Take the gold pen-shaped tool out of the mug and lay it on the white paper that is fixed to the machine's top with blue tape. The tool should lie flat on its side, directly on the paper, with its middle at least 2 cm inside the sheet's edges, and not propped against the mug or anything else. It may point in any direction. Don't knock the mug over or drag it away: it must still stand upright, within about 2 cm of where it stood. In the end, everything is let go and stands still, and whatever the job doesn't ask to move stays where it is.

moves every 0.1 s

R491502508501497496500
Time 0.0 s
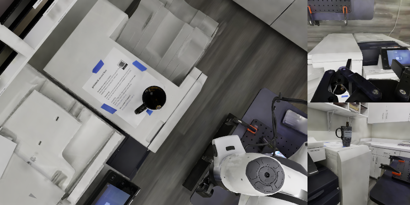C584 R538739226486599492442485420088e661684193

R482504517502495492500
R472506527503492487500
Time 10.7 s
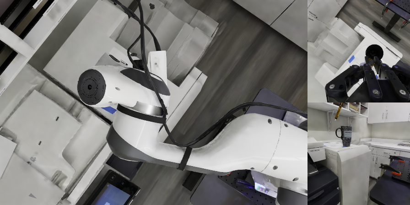C584 R494731292528594518506517402017e585674234

R488518526490490526490
R490522524490490526490
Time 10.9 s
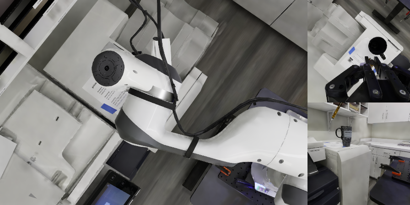C584 R492732296519597515509514401017e587673235

R492526523491491526490
R493529521491491526490
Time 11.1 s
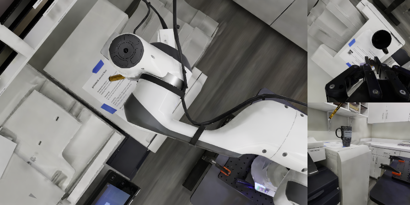C584 R489736302503600509514509401017e591672235

R494532519491491526490
R495535518491491526490
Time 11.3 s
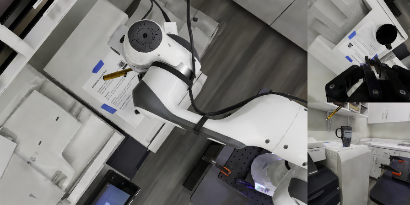C584 R487741306490599503518505402017e593671236

R495538517491492526490
R496540517492492526490
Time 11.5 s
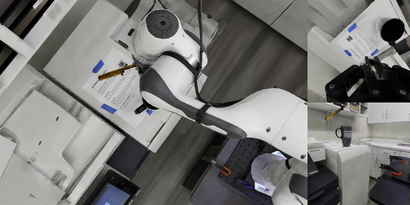C584 R485747309478598497523502403017e594671237

R496542515492493525490
R496544515493493525490
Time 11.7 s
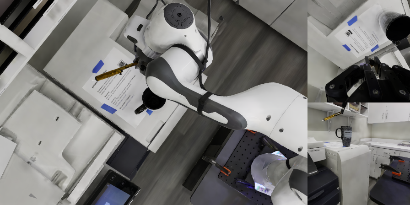C584 R484753311467594491527500404017e594672238

R497535511495496519490
R497537512495496518490
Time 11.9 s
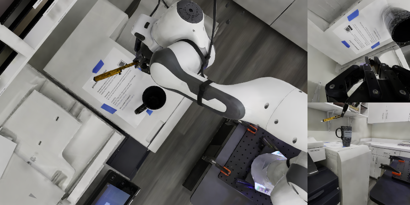C584 R484759313458590486531499405017e594672240

R496538511495496518490
R496532510496497517490
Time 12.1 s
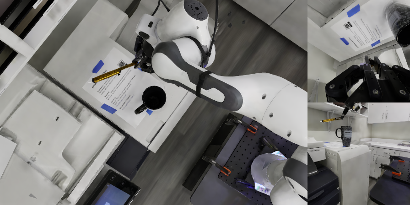C584 R482764314451585481534499406017e592673243

R498538512496498515490
R497541511496498514490
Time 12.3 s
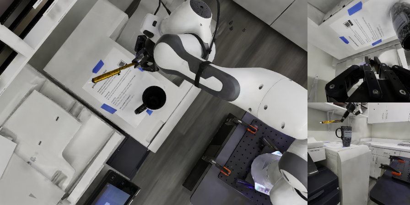C584 R482769315446581477537498407017e591675246

R496545511496498515490
R497534509498499511490
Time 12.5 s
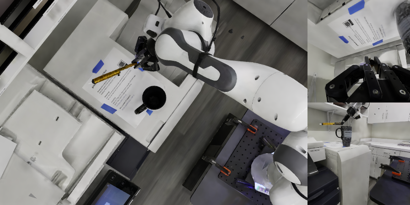C584 R481776316442577474540499408017e589677249

R498536508499501507490
R498537507500502505490
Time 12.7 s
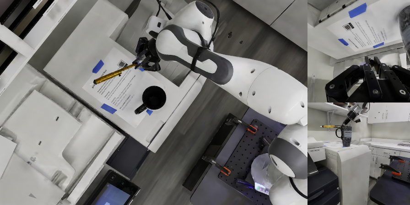C584 R482780317440575472541499409017e588679252

R496540506500502504490
R497533505500502503490
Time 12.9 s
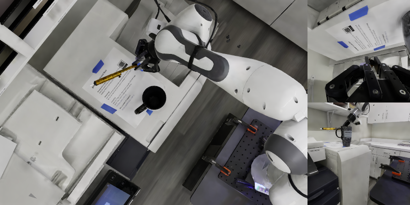C584 R481787317439574472541499409017e586681254

R499537506500503503490
R499538507500504503490
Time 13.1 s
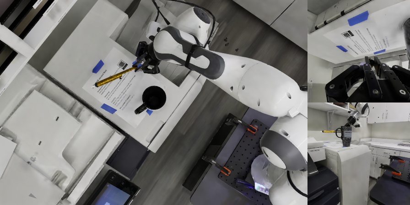C584 R481793317439574471542499409017e584683257

R499539507501504502490
R500544506501504502490
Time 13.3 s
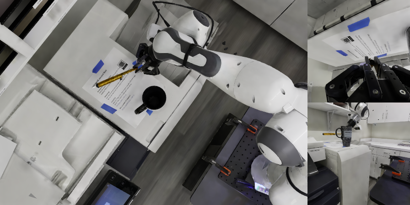C584 R481799317439574471542499409017e583685259

R500546506501503502490
R500533506500503502490
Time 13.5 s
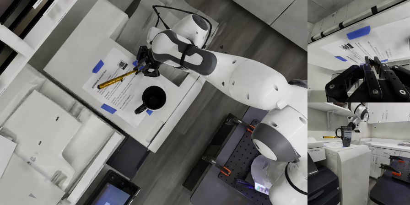C584 R481806317439574471542499409017e581688261

R501529507500503502490
R500525507500504502490
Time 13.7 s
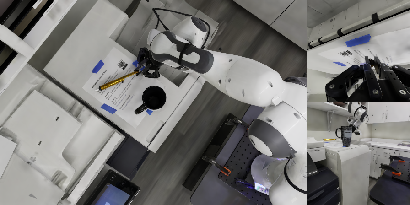C584 R481810317439574471542499409017e580690263

R500519507501504502490
R500516506501504502490
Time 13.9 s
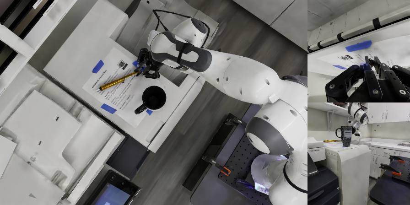C584 R481814317439573471542499409017e579692264

R500510506501504502490
R500505506500504501490
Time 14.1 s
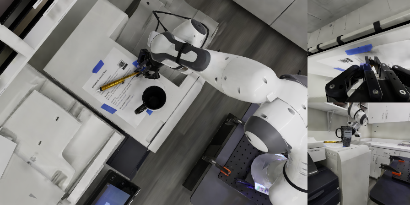C584 R481815317439573471542499409017e578692265

R500501506500504501490
R500499505500504501490
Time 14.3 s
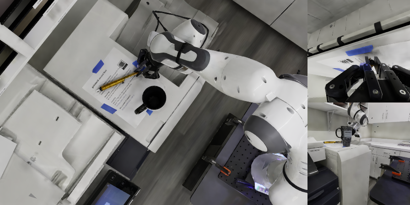C584 R481816317439573471542499409017e578693265

R501499505500504501534
R501500504500504501534
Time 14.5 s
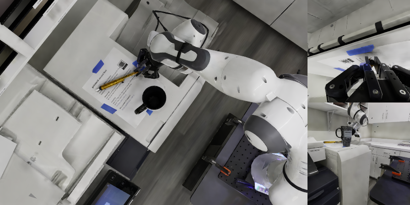C584 R481815318438573472541500409021e578693266

R502500503500503501534
R503501501500502501525
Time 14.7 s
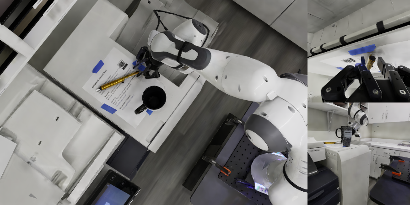C584 R480815319437573473540500408038e579693266

R503501499500501500516
R503502498500501500507
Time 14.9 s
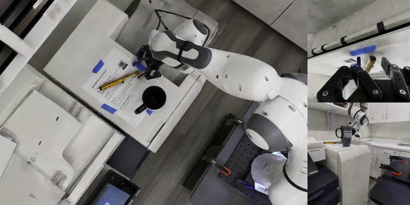C584 R481815319437572473539500408051e579693266

R502501497
R501500497
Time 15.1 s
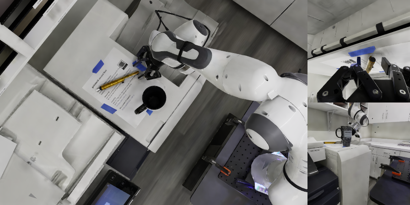C584 R481816319436572473538500408051e579693266

R501499498
R501498499
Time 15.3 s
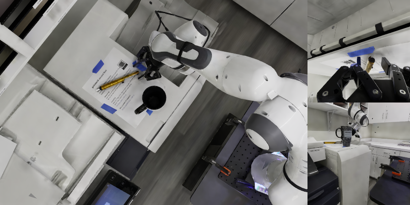C584 R481816318436573473538500408051e579693266

R501498500
R501498500
R501498500
R502491500
R504485501
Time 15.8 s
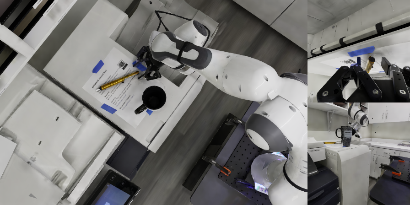C584 R481815318436572474538500408051e579693266

R506468501500500500520
R509454502500500499520
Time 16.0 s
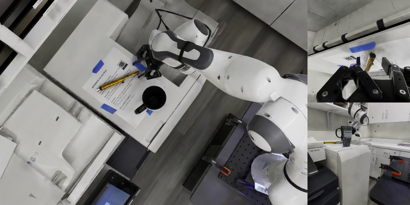C584 R481812319436572475538502408057e580691265

R512437500499499499536
R514427498498499498527
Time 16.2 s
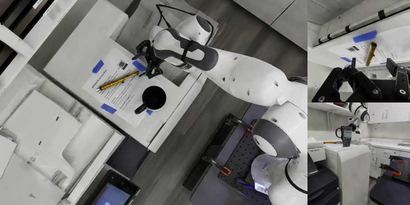C584 R481806320435572476538503407070e582688263

R515428496498499497518
R516435495497499497509
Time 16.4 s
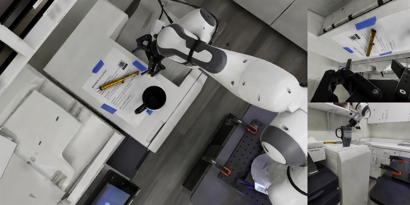C584 R481791321434571476538504407088e586683257

R514459494497499496500
R512481494497499496500
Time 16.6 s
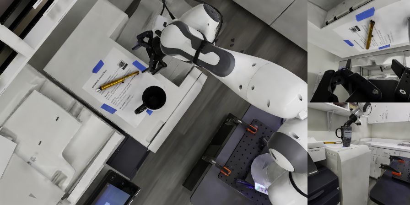C584 R482783321434571476538504407088e589680254

R510498494497499496500
R508506495497498496500
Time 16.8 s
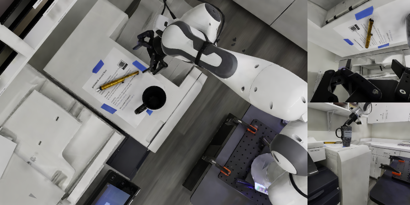C584 R483782321434571476538504407088e589679253

R507506496497498496500
R506504497497498496500
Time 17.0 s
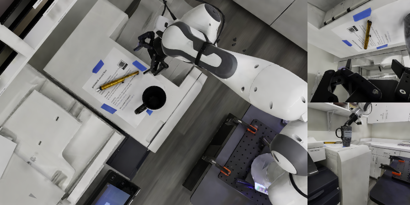C584 R484783320435572475538503408088e589679253

R504502499498499497500
hold
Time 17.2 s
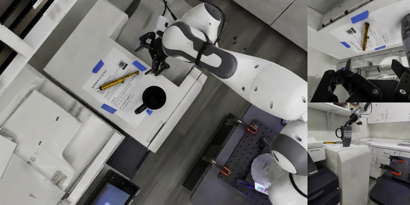C584 R485784319437573474539501408088e589679253

R499499502
R498499502
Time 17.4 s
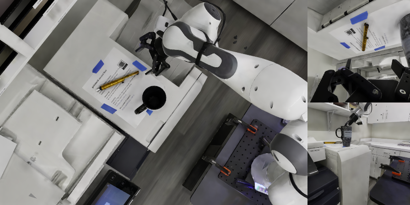C584 R485784319437573474539500408088e589679253

R497499502
R497499502
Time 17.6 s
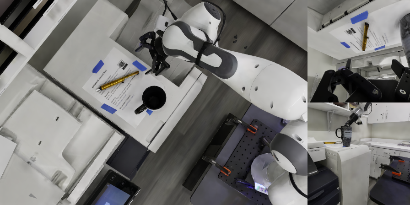C584 R485784319437573474539500408088e589679253

R498500501
R498501501
